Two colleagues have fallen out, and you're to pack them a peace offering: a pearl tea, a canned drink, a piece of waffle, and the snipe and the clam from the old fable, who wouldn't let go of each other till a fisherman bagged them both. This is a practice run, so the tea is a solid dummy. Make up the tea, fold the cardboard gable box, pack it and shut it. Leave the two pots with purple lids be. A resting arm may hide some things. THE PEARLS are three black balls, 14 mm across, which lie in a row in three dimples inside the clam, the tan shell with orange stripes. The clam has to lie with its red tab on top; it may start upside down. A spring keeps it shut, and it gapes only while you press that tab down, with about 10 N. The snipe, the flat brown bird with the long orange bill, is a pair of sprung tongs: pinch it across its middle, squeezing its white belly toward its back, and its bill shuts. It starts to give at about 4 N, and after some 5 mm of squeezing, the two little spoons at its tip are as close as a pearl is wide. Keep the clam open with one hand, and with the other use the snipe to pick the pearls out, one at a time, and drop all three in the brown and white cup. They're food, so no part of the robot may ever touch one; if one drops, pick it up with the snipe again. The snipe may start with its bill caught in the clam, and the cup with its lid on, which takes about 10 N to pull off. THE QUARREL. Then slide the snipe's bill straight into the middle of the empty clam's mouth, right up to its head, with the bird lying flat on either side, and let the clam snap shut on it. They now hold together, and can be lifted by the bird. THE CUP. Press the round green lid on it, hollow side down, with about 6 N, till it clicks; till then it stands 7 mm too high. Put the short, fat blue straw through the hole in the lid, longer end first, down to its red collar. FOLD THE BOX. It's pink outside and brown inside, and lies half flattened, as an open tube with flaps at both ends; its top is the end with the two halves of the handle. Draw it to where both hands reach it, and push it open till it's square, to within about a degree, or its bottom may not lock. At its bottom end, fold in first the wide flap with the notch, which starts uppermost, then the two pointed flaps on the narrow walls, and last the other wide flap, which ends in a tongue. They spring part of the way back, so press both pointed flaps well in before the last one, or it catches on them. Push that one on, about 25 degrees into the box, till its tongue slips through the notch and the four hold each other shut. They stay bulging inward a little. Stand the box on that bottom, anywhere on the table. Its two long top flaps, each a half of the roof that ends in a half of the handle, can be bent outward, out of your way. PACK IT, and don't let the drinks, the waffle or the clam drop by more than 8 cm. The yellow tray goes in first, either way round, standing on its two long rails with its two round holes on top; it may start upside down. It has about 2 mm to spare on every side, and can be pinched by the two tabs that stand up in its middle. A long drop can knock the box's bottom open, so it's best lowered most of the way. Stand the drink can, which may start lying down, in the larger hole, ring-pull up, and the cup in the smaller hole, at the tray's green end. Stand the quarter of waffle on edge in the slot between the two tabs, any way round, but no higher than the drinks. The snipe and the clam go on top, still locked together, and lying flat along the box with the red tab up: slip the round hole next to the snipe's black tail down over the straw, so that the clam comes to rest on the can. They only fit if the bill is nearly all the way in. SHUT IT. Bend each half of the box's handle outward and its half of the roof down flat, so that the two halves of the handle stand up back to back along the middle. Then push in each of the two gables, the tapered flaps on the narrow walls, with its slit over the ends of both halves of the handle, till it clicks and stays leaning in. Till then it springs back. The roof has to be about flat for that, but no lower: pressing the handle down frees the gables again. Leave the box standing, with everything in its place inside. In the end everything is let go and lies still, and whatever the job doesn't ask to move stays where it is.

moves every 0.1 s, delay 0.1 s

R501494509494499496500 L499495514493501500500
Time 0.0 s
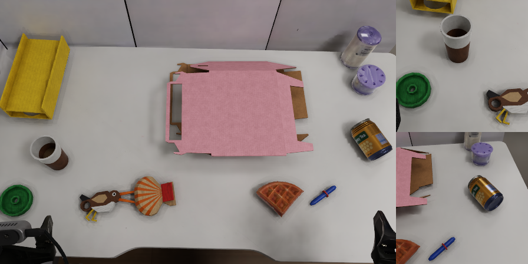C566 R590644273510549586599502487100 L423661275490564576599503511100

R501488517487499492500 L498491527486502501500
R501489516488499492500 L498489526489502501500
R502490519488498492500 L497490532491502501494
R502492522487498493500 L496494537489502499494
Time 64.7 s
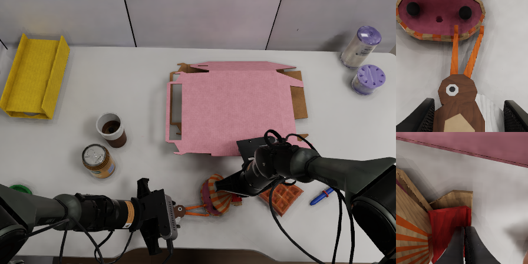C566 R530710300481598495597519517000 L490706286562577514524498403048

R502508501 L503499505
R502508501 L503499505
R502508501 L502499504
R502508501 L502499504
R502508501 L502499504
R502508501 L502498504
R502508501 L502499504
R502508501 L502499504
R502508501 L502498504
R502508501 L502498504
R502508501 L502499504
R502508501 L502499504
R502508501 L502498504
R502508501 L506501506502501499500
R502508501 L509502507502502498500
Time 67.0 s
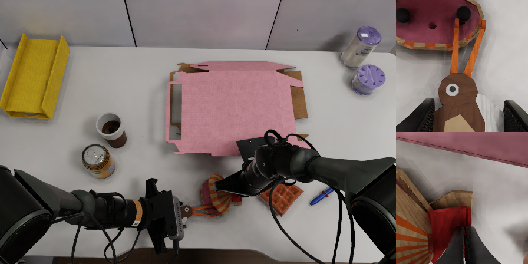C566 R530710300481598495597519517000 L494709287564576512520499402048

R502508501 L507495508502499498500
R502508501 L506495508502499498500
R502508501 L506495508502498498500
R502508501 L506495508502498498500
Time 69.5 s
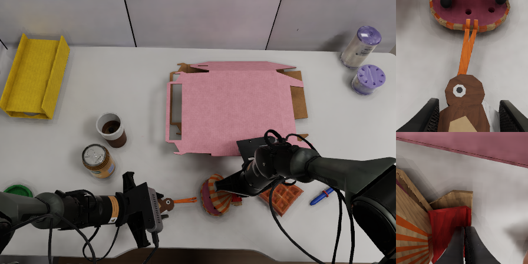C566 R530710300481598495597519517000 L482703291564574521530502405042

R502508501 L471478525505479497500
R502508501 L467479526505476498500
R502508501 L464481523504475497500
R502508501 L462482521504475497500
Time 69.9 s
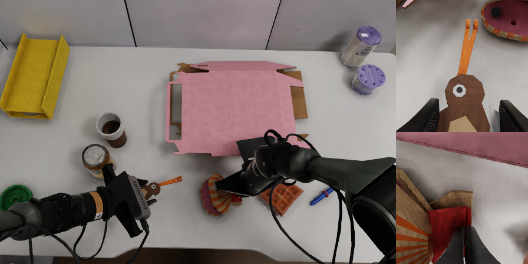C566 R530710300481598495597519517000 L474696299560570539550506413042

R502508501 L461483518504476497500
R502508501 L461483516504476497500
R502508501 L461484516503476497500
R502508501 L460485516502475496500
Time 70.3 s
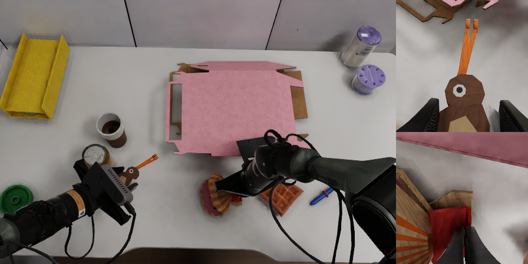C566 R530710300481598495597519517000 L463690305550565557570507429042

R502508501 L460488518501475496500
R502508501 L463491517501477496500
R502508501 L472494513500483498500
R502508501 L478498514499487499500
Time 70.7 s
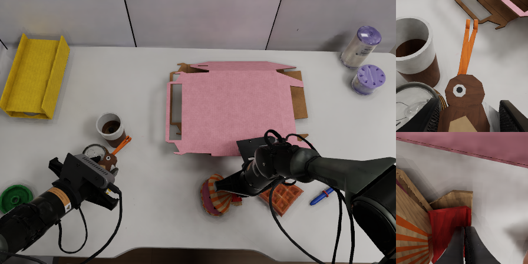C566 R530710300481598495597519517000 L452687311537562569586505449042

R502508501 L483501515498490499500
R502508501 L486501518498491499500
R502508501 L488501516498493499500
R502508501 L490501514498494500500
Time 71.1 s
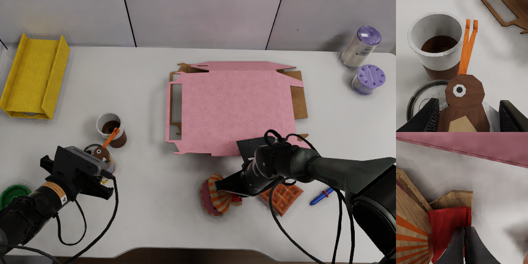C566 R530710300481598495597519517000 L448687314531563571591503458042

R502508501 L491502512498495500500
R502508501 L491502510498495500500
R502508501 L491502510498495500500
R502508501 L492502510498495500500
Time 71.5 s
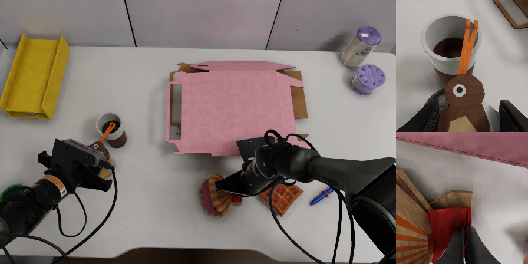C566 R530710300481598495597519517000 L445688318528565571593502462042

R502508501 L493501509498496500500
R502508501 L494500506499497500500
R502508501 L496500504
R502508501 L497500502
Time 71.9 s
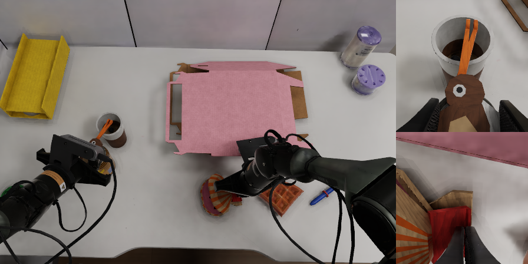C566 R530710300481598495597519517000 L444688320526565571594501465042

R502508501 L498500502
R502508501 L498500502
R502508501 L498500502
R502508501 L498499502
R502508501 L498499502
R502508501 L498499502
R502508501 L498499502
R502508501 L498499502
R502508501 L498499502
R502508501 L498499502
R502508501 L498499502
R502508501 L498499502
R502508501
R502508501
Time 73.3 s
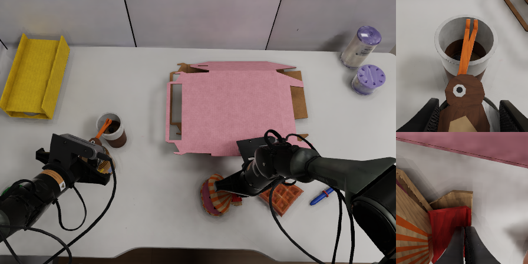C566 R530710300481598495597519517000 L443688321525566571594501466042

R502508501
R502508501
R502508501 L498506502500496500500
R502508501 L497511503500491500500
R502508501 L497509503501492500500
R502508501 L498506500501495500500
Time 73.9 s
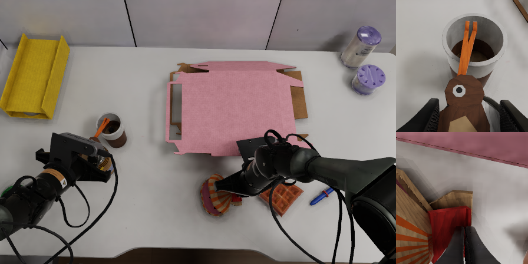C566 R530710300481598495597519517000 L442689322521566572596501472042

R502508501 L500505497
R502508501 L502505495
R502508501 L502505494499501500514
R502508501 L502505494499502500505
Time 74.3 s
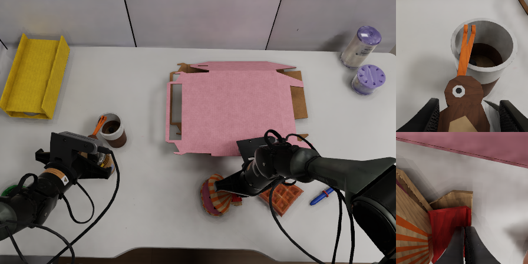C566 R530710300481598495597519517000 L442689323519565574597501475045

R502508501 L502504494
R502508501 L502504495
R502508501 L502504495
R502508501 L501504495
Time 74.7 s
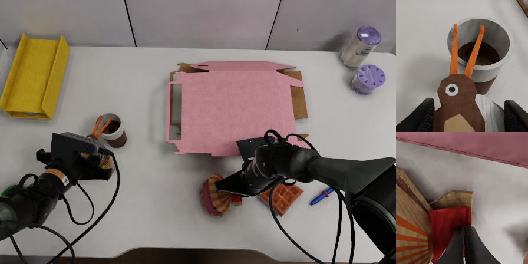C566 R530710300481598495597519517000 L442690323520565574596501473049

R502508501 L501504495
R502508501 L501504495
R502508501 L501504495
R502508501 L501504495
R502508501 L501504495
R502508501 L507491492499503501500
R502508501 L512479489499506501500
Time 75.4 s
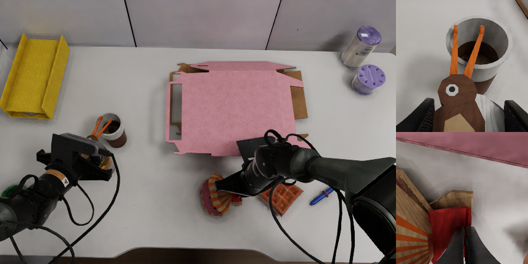C566 R530710300481598495597519517000 L442690322520565574596501473049

R502508501 L523484482499513502500
R502508501 L532492481500518503500
R502508501 L527497487501515503500
R502508501 L528502486500516503500
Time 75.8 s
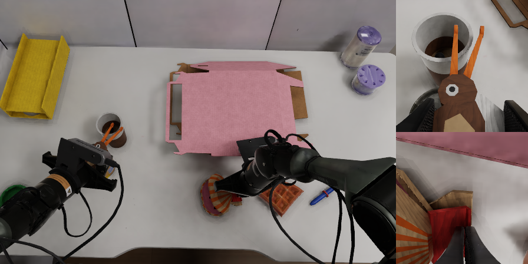C566 R530710300481598495597519517000 L449687317528567569592502460049

R502508501 L531506483499518503500
R502508501 L525505486499515503500
R502508501 L527508484498517503500
R502508501 L531510482497518502500
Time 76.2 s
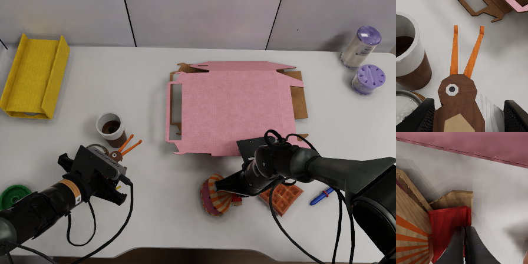C566 R530710300481598495597519517000 L457689312537569562583504445049

R502508501 L526508486498515501500
R502508501 L528508484498517501500
R502508501 L531509482498518502500
R502508501 L525506486499515501500
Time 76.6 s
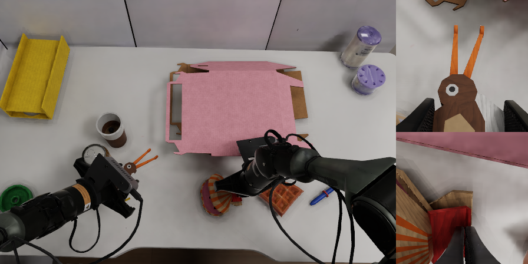C566 R530710300481598495597519517000 L465693306546573551572503431049

R502508501 L526506484499516501500
R502508501 L528507480499519501500
R502508501 L524504484499516501500
R502508501 L524505481499517501500
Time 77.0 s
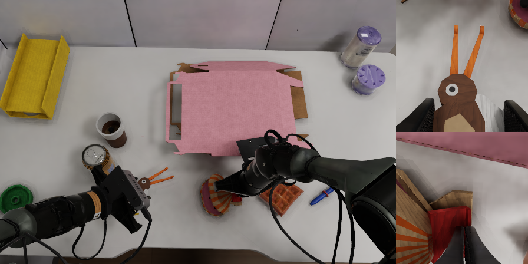C566 R530710300481598495597519517000 L471697299551576541560502420049

R502508501 L525507477498518501500
R502508501 L521505482499515501500
R502508501 L523505482499515500500
R502508501 L525506483499514500500
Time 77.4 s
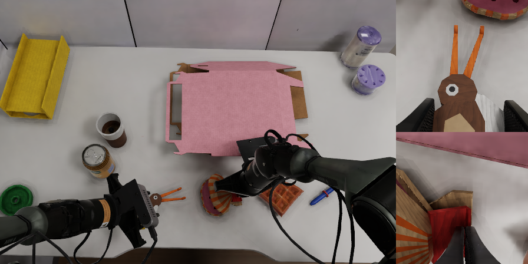C566 R530710300481598495597519517000 L477701290556579527543500410049

R502508501 L525505484499513500500
R502508501 L525504493500509500500
R502508501 L524502501501505499500
R502508501 L523500506502502499500
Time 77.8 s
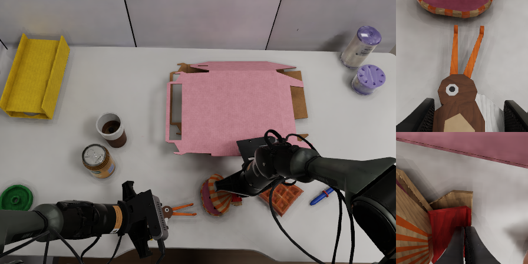C566 R530710300481598495597519517000 L484704285557580517531497405049

R502508501 L519499507
R502508501 L516499506
R502508501 L513500506
R502508501 L512500506
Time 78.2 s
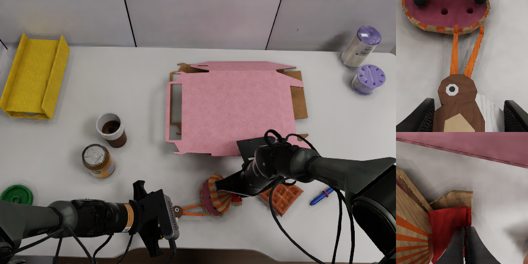C566 R530710300481598495597519517000 L489705285558580516531497405049

R502508501 L511500507
R502508501 L511500506
R502508501 L510500506
R502508501 L508499505
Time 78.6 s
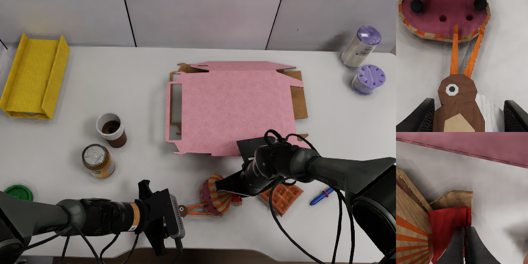C566 R530710300481598495597519517000 L491706286558580516531497405049

R502508501 L505498505
R502508501 L504498504
R502508501 L504498504
R502508501 L503498504
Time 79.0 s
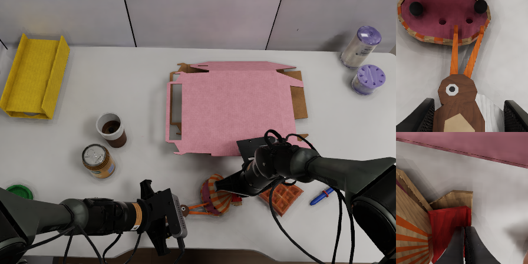C566 R530710300481598495597519517000 L492706286558580516531497405049

R502508501 L503497504
R502508501 L504497504
R502508501 L504497504
R502508501 L504497504
R502508501 L503497504
R502508501 L503497504
R502508501 L503497504
R502508501 L503497504
R502508501 L503497504
R502508501 L503497504
R502508501 L503497504
R502508501 L503498503
